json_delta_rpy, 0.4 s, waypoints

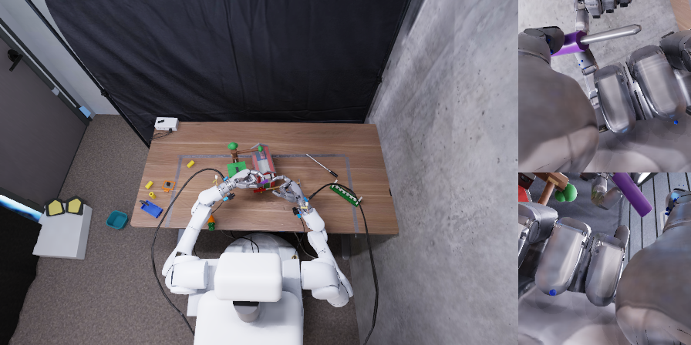R 419 -78 292, -2 98 21, -100 0 -8, 45, tips -61 -135 235, -58 -190 236, -28 -145 135, -6 -146 132, 13 -153 122. L 437 -26 292, -45 -89 0, 86 -43 -26, 13, tips -66 156 214, -66 177 216, -37 152 123, -16 154 122, 3 162 113. Camera -103 -32 1455, 46 2 -89, 1 -100 -2

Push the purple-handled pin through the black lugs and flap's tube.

{"right": {"position": {"x": -1.6, "y": -16.4, "z": 23.9}, "rotation": {"roll": -24.4, "pitch": -9.5, "yaw": 3.4}, "grip": 0.50, "index": {"index_x": 0.1, "index_y": 0.2, "index_z": 0.0}}, "left": {"position": {"x": 0.2, "y": 0.0, "z": -0.3}, "grip": 0.00, "index": {"index_x": 0.0, "index_y": -0.1, "index_z": 0.0}, "ring": {"ring_x": 0.0, "ring_y": 0.1, "ring_z": -0.1}}}
